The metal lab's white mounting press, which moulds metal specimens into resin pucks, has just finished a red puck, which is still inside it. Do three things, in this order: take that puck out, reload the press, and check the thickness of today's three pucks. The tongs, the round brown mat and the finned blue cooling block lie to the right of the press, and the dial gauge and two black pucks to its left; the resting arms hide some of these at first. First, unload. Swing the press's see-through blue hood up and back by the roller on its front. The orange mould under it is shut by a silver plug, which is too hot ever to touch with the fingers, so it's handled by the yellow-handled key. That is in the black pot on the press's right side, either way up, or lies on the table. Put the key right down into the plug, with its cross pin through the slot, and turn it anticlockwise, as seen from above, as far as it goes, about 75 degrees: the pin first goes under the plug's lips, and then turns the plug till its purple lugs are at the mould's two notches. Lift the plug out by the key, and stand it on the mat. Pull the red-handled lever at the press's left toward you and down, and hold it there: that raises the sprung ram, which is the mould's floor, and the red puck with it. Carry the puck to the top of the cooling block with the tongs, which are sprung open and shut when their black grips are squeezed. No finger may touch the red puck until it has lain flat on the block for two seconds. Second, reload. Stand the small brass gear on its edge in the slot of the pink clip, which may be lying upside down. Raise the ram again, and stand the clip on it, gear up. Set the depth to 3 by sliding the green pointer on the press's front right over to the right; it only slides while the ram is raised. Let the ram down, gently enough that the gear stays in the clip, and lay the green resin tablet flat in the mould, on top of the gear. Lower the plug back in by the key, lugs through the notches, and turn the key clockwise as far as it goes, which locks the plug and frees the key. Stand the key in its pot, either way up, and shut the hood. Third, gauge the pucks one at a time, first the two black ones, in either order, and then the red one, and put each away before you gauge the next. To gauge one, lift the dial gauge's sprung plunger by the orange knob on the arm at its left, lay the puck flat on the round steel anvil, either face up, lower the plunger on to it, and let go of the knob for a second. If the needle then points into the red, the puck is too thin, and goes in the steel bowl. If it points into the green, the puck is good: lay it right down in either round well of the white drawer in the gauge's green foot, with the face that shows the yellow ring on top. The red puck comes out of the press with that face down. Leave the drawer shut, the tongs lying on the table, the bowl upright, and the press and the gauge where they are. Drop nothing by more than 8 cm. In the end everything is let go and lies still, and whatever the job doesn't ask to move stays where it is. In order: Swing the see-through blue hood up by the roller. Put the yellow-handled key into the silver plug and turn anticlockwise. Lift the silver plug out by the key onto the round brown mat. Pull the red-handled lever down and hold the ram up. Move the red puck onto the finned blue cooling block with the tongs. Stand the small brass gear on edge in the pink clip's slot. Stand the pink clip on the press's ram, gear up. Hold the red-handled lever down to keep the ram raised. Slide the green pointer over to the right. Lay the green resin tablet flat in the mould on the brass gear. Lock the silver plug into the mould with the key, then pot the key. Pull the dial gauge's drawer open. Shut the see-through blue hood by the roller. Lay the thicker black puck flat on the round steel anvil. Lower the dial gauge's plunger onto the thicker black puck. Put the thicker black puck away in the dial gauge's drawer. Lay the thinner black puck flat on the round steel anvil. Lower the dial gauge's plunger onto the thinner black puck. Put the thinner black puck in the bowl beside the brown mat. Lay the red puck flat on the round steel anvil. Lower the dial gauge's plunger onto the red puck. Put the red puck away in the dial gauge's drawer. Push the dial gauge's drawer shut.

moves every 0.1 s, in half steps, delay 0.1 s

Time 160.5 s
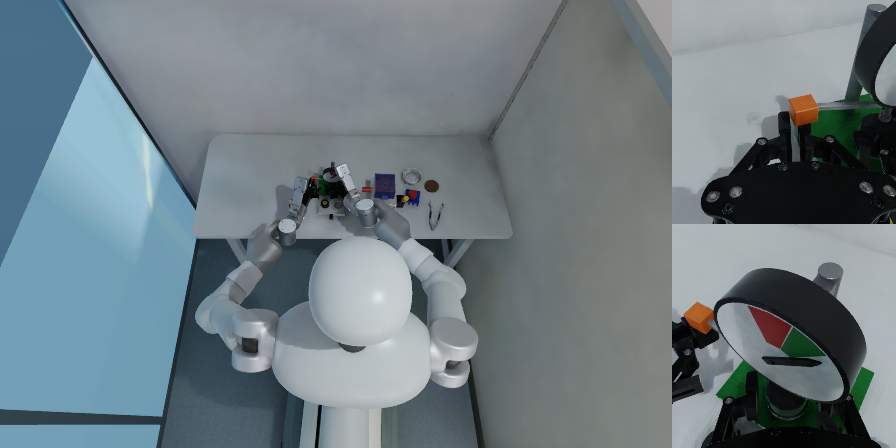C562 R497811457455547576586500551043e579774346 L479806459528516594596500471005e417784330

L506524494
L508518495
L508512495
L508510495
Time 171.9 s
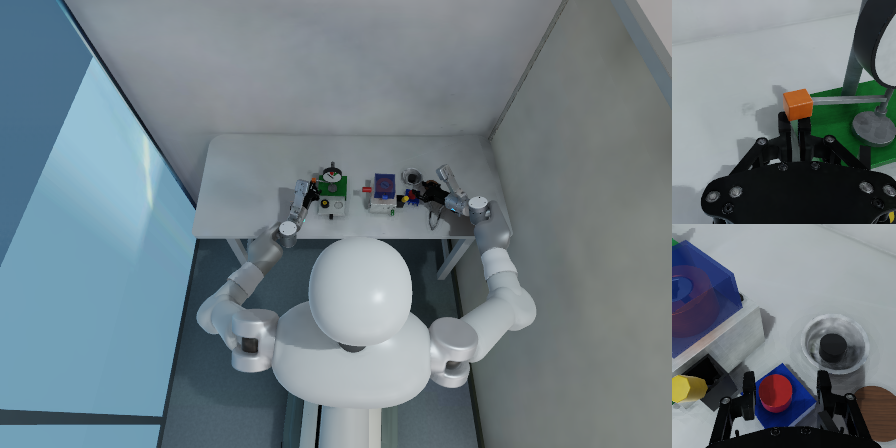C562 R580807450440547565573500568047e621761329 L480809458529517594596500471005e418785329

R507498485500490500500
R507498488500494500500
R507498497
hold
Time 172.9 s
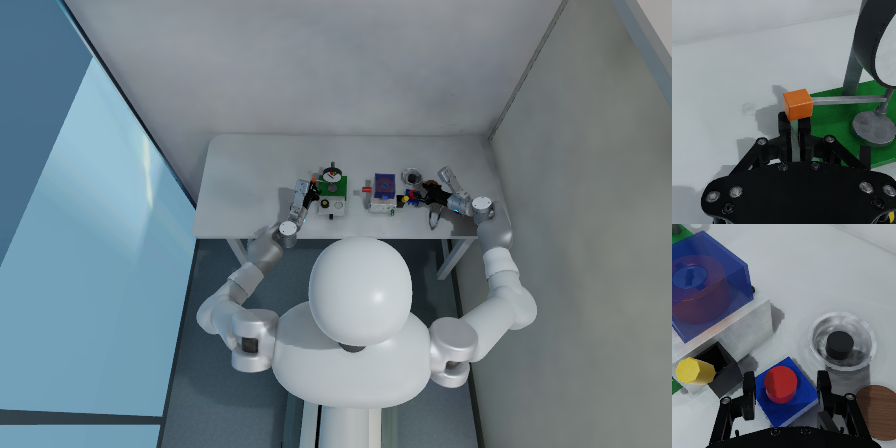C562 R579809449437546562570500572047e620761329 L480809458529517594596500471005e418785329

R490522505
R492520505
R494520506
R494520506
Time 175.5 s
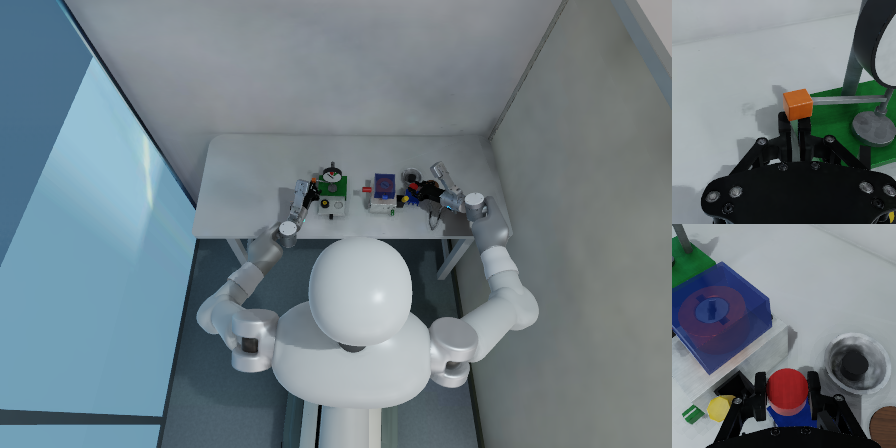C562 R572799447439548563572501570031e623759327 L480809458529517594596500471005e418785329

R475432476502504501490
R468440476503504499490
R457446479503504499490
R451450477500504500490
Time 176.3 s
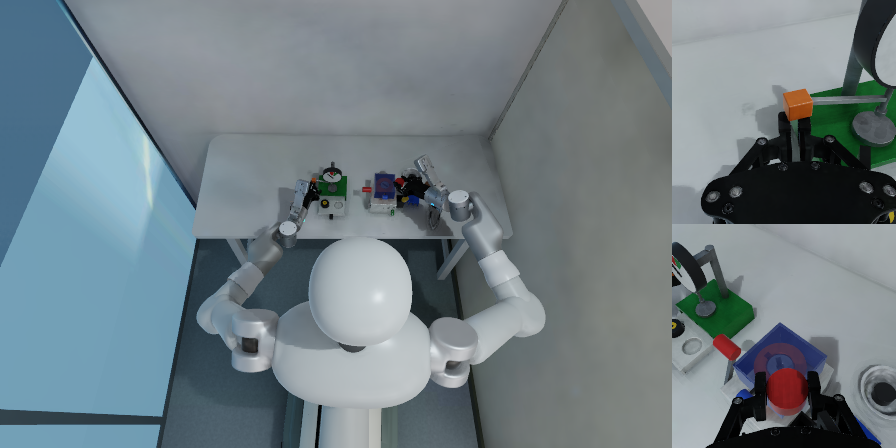C562 R553781440443547567576500565031e624760325 L480809458529517594596500471005e418785329

R426496495
R422498493499502502490
R426498495499504502490
R424498494
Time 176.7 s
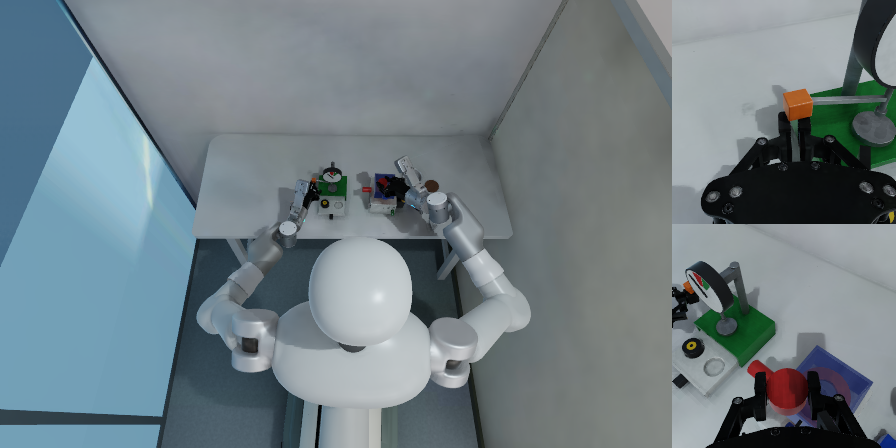C562 R538781440446547570579500561031e617765330 L480809458529517594596500471005e418785329

R425498492500502500490
R424502494500504500490
R422506493499504502490
R424508494499504502490
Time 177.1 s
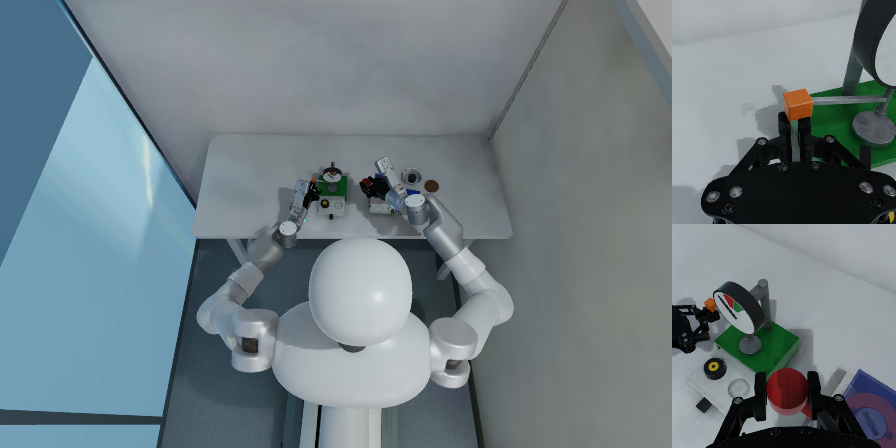C562 R523781439449547572581500559031e608770335 L480809458529517594596500471005e418785329

R432522501 L500492500
R439540508500504500490 L500486500
R449548511500506500490e448530508 L499480502
R458556512499504502490 L496478502
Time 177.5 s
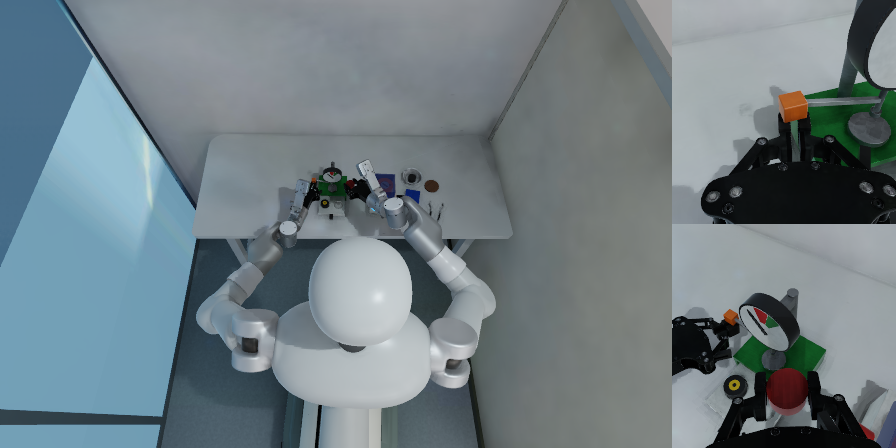C562 R510787441451546574583499556031e598775338 L481808458530518594595500470005e417784329

R473564518497506501490 L496476502
R481564519 L498476503
R487540511 L497482505
R490534508500502500490 L497486505
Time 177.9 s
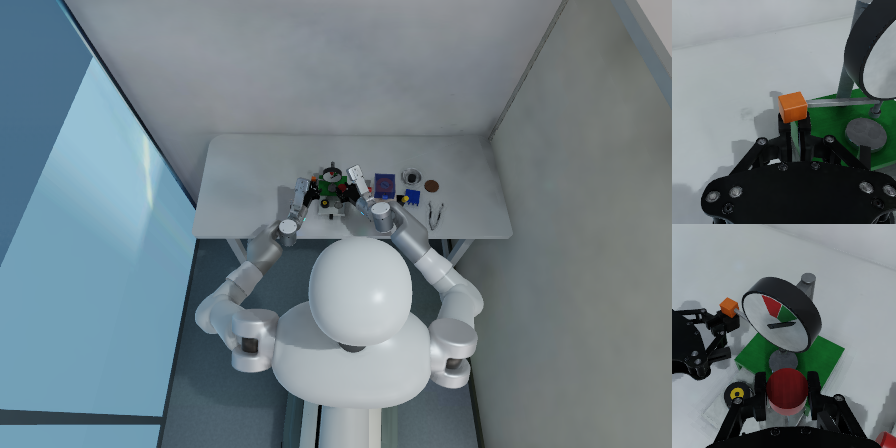C562 R506798444453547574584500554031e592778338 L481806458530518594595500470005e417784329

R488534512 L496488502
R489536507497502501490 L496490502
R493528508 L496492502
R494522506 L496494502
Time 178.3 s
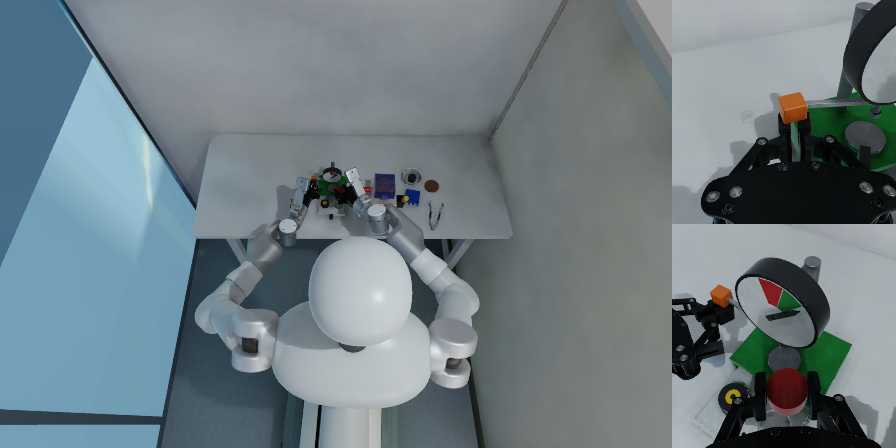C562 R504804446454547575585500553031e589779339 L481805458529518594595500470005e416784329

R495518504500502500490 L498494503
R493516503 L499496502
R493516503
R497516505
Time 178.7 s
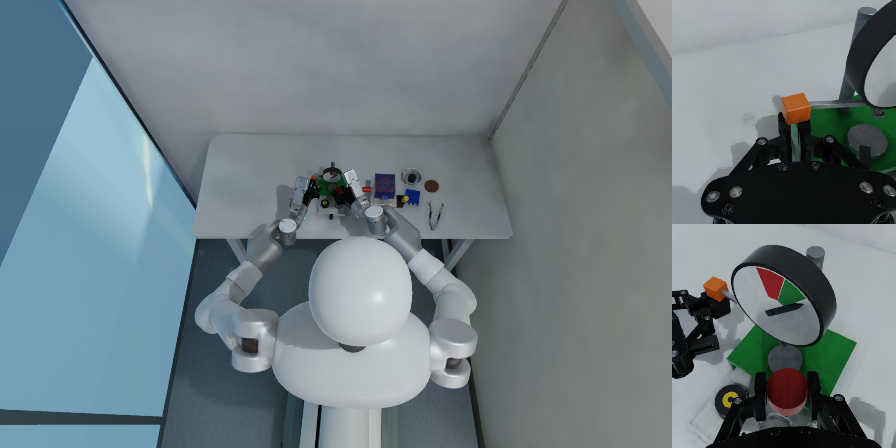C562 R503807447454547576586500552031e588780339 L480805458529517594596500470005e416784330

R495514504
R497508501
hold
hold
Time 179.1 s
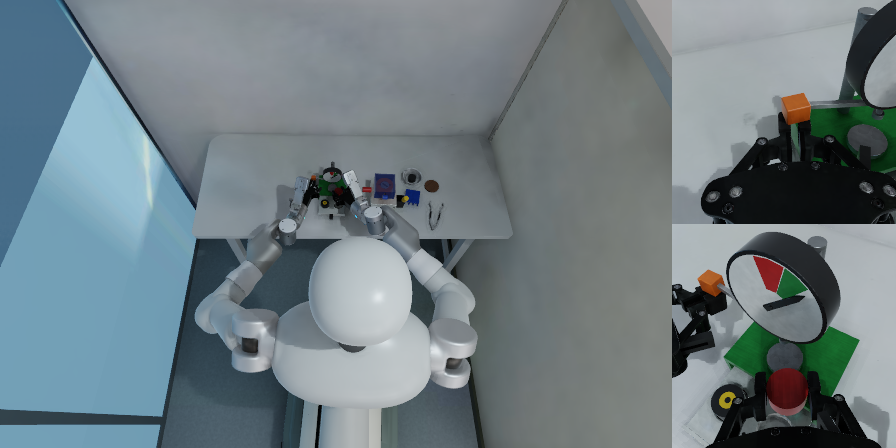C562 R503809448454547576586500552031e586780339 L480805458529517594596500470005e416784330

hold
R495502504
R492504509
R490504513
R492502514
R493502512
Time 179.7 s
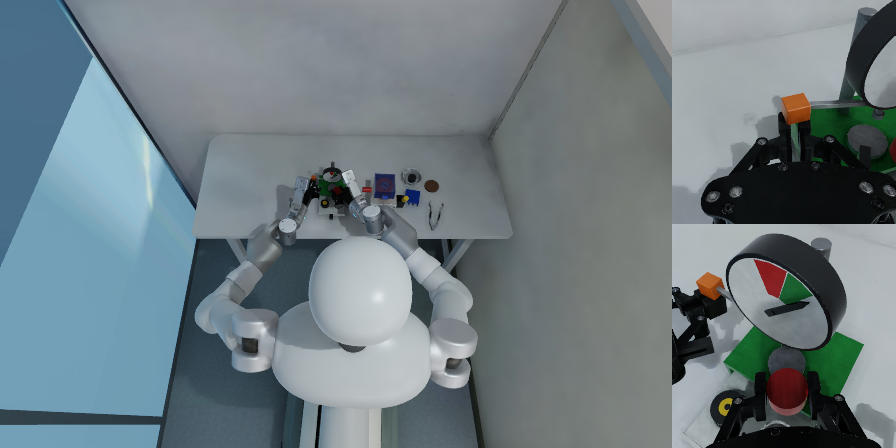C562 R501810450454547575585500552031e584779340 L480805458529517594596500470005e416784330

R493502512
R495502509
R495500509
R494500510
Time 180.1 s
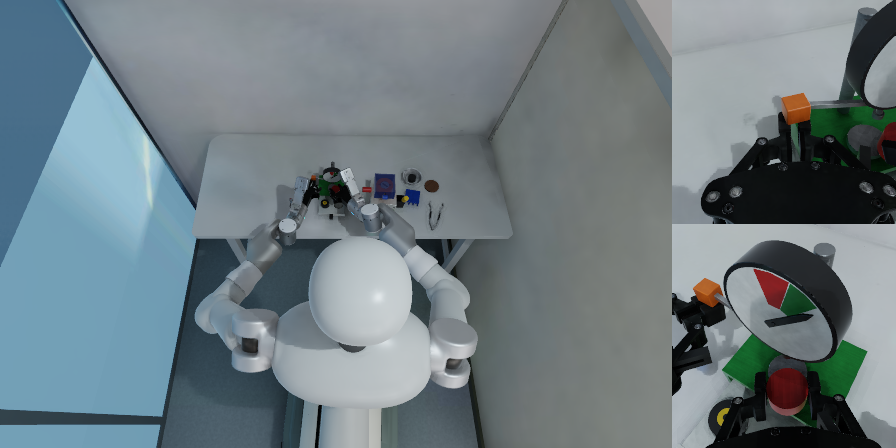C562 R500810452454547575586500552031e582778342 L480805458529517594596500470005e416784330

R492498514
R492498514
R492498514
R492498514
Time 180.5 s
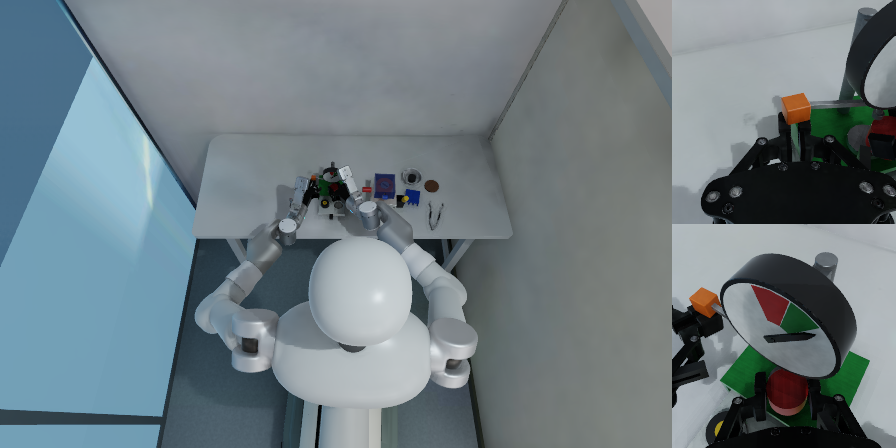C562 R498810454454547575586500552031e580777343 L480805458529517594596500470005e416784330

R497498510
R496502507
R495506509
R494508510
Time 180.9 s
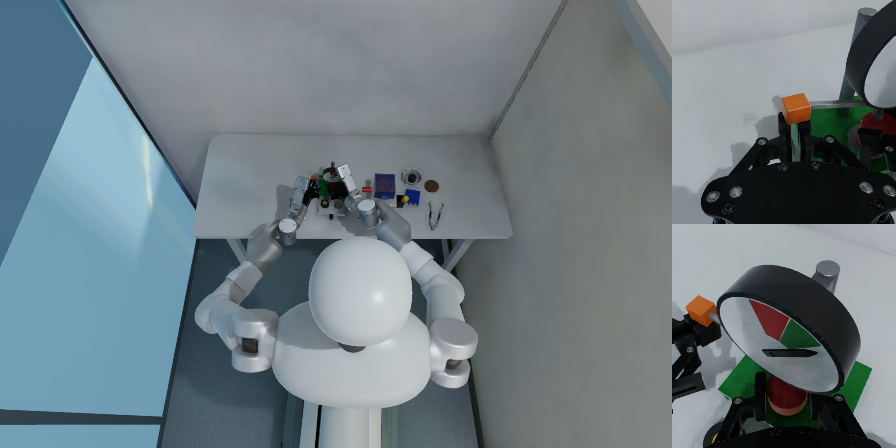C562 R497811456454547575585500552031e578776344 L480805458529517594596500470005e416784330

R498504508500502500514
R499500502500502500514
R500498500500500500510
hold
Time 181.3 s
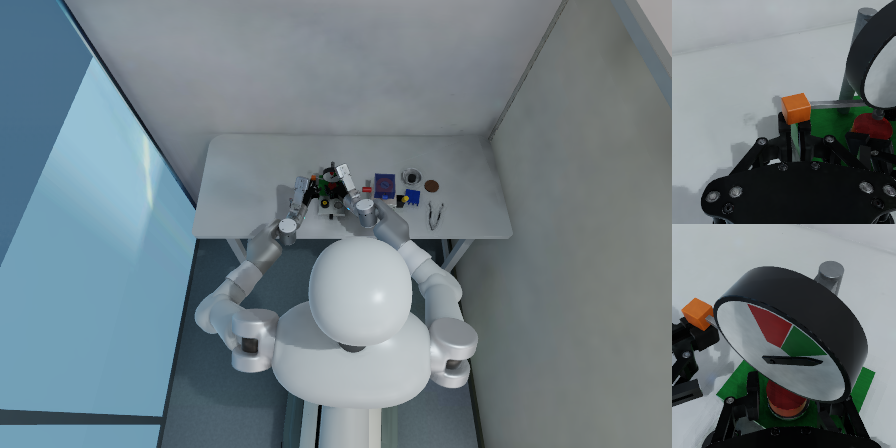C562 R497812457454547576586500551043e577776345 L480805458529517594596500470005e416784329

hold
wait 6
L500508500
L500514500
L500518500
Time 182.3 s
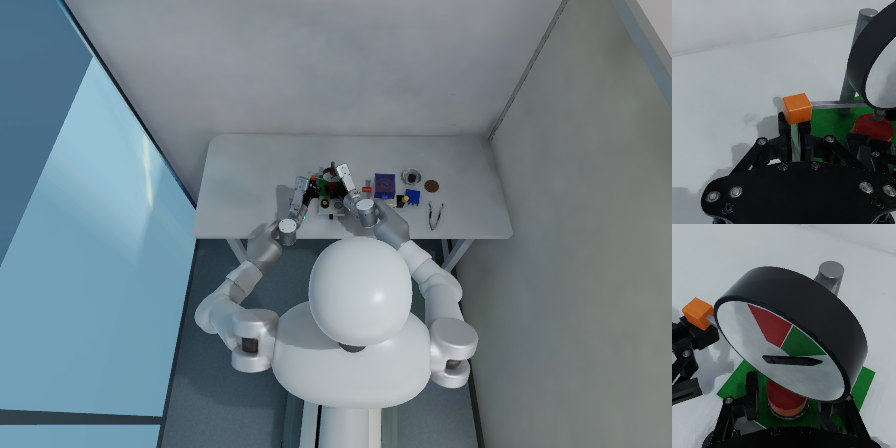C562 R497812457454547576586500552043e577776345 L480805459529516594596500471005e417784329

L504520498
L507522497
L507524497
L507518497
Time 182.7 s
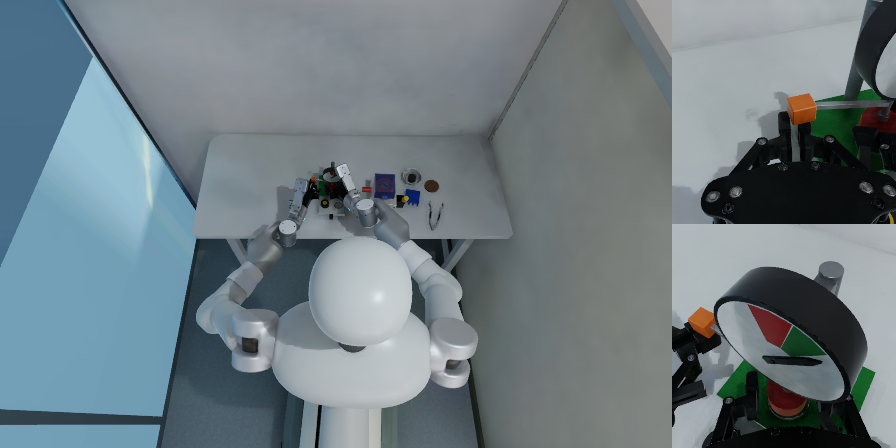C562 R497812457454547576586500552043e577776345 L480808459528516595596500471005e417784329

L504512498
L504510498
L505508496
L505508496
L505508496
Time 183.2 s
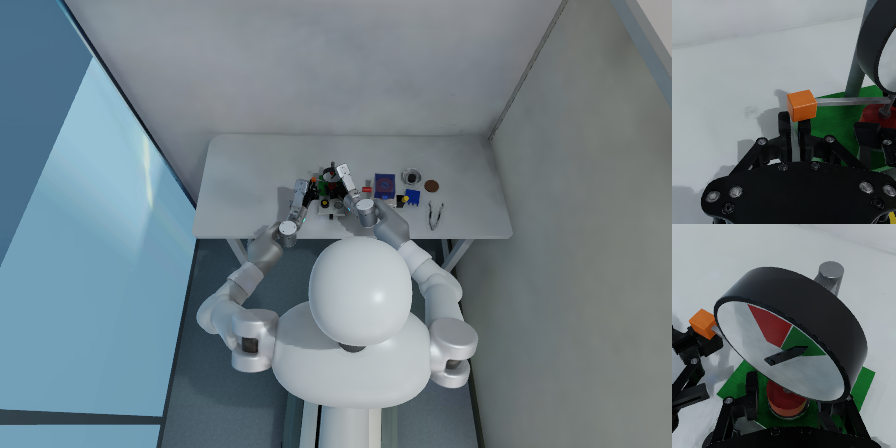C562 R497812457454547576586500552043e577776345 L480809459528516594596500471005e418785329

L504506498
L503504499
hold
hold
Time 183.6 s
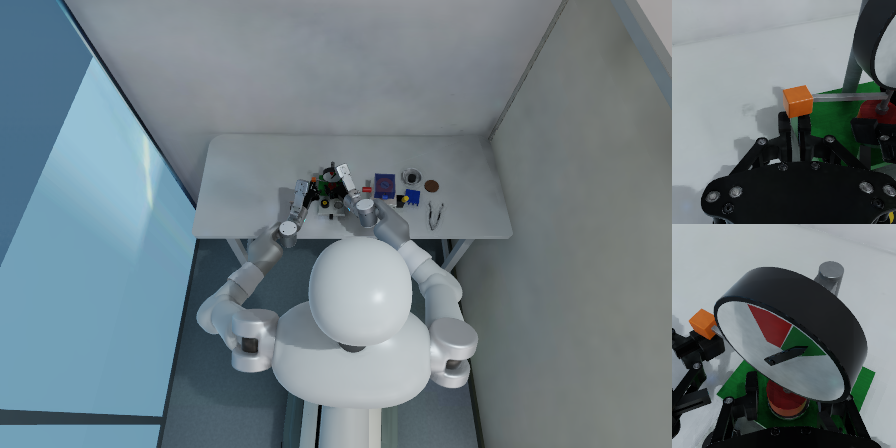C562 R497812457454547576586500552043e577776345 L480809458529517594596500471005e418785329

hold
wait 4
R500500500500500500476
R500500500500500500476
R500500500500500500486
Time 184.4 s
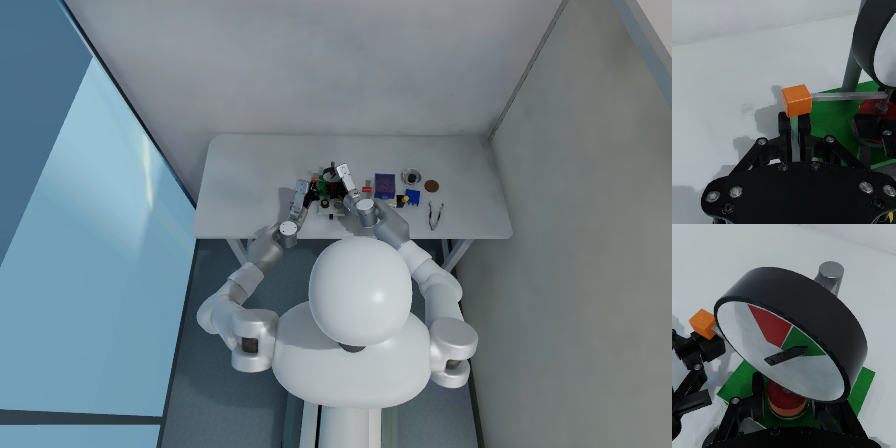C562 R497812457454547576586500552031e577776345 L480809458529517594596500471005e418785329

R500500500500500500490
R500500500500500500490
R500500500500500500490
L500490500
L500480500
L497472501
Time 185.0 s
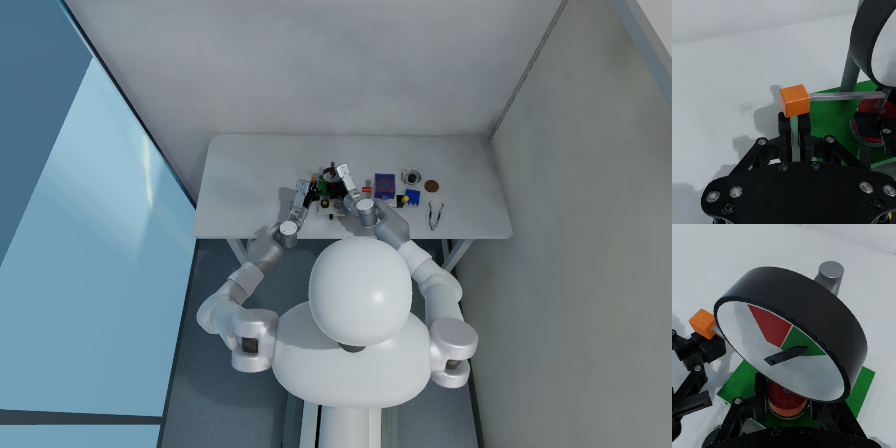C562 R497812457454547576586500552031e577776345 L481808458530518594595500470005e417784329

L493472503
L493480503
L495484504
R502496497 L493490503
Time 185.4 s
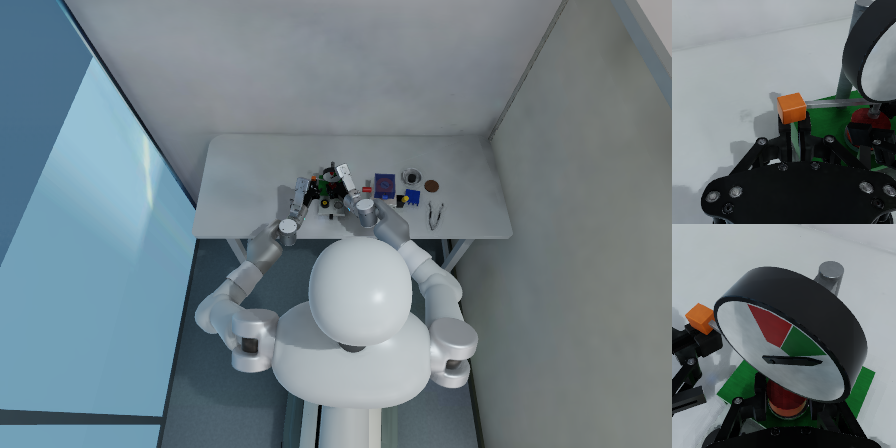C562 R497812457454547576586500552031e578776344 L481806458530518594595500470005e417784329

R504492493 L493490503
R519494469 L496494502
R532500447 L499496502
R530504450
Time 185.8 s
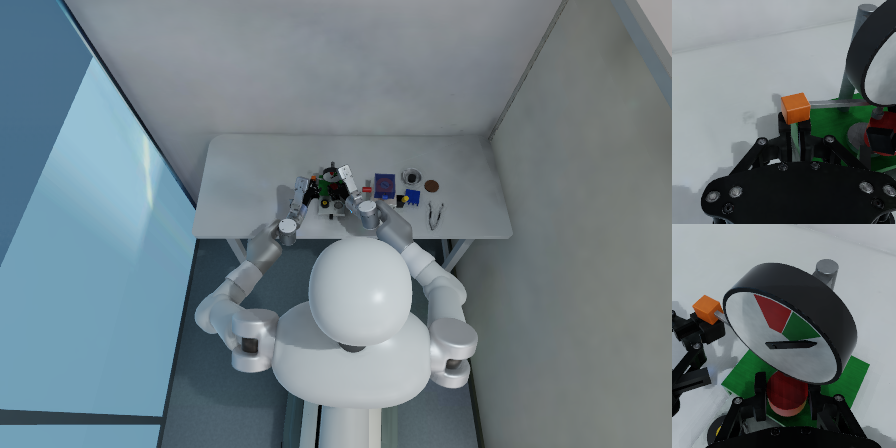C562 R501810451454547576586500552031e582778342 L480805458529517594596500470005e416784329

R513502475
R502502492
L500518500
L500536500
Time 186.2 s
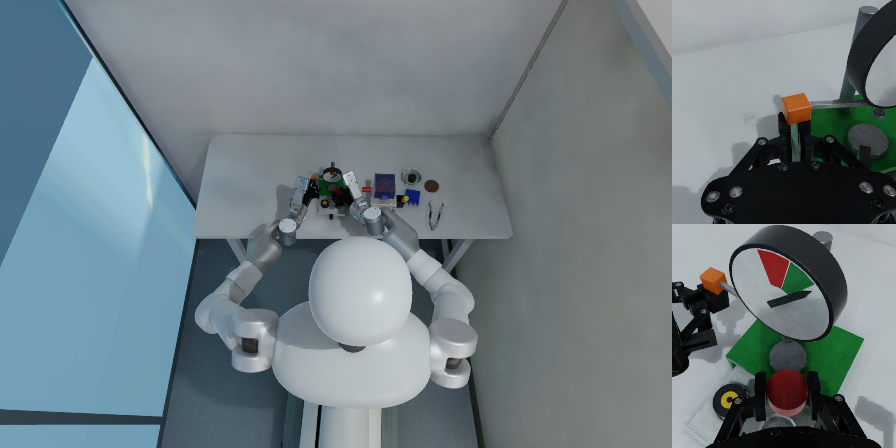C562 R502810448454547575586500552031e586780339 L480805459529516594596500471005e416784329

R498492492490502513490 L495532474
R495482485480504525490 L492514448
R496476484478504529490 L496494441502504485540
R496478484477502530490 L505488442508508472540
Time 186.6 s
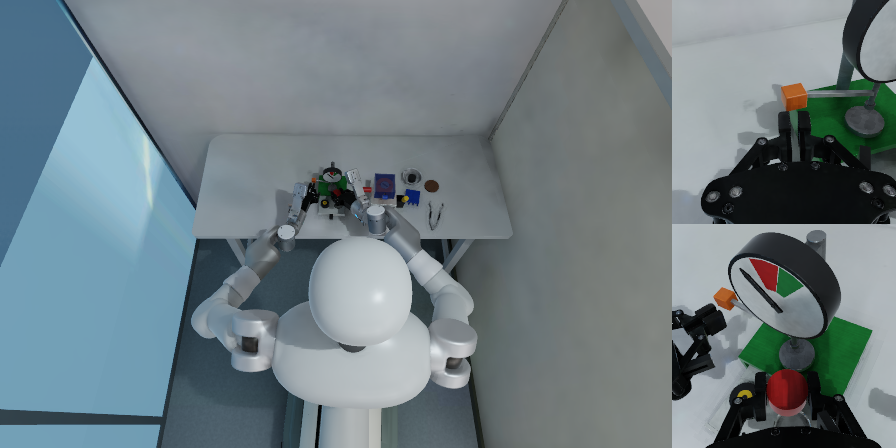C562 R501807445448549570585519549031e586782337 L479805452530513594595495470016e414785324

R496478484479502532490 L512492444508510467534
R494478482480504530490 L514492450508510467515
R494478480478502529490 L515492453508510467505
R492478481477502530490 L515492453509510466500
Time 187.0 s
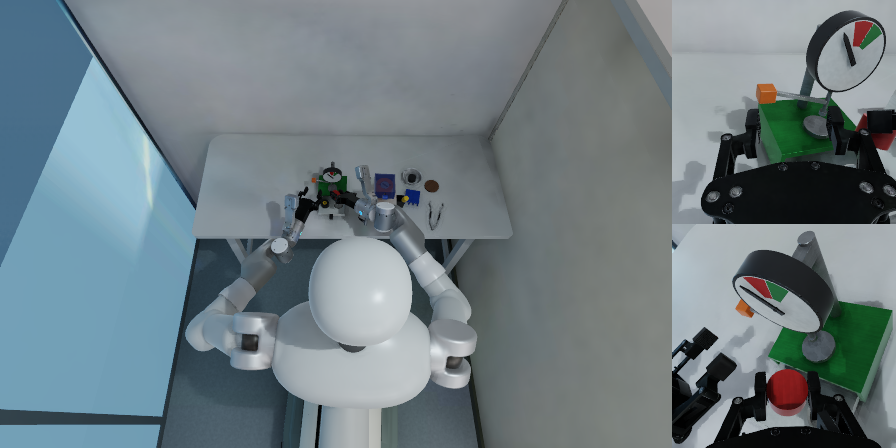C562 R500802441438547563578546543031e586784335 L481800442538496593589474463049e412787316

R495478485477504530490 L516490454509512466500
R492478481477502530490 L516492454509512466500
R492476481477502530490 L513492454510510468500
R494478482477504530490 L516494454508510467500
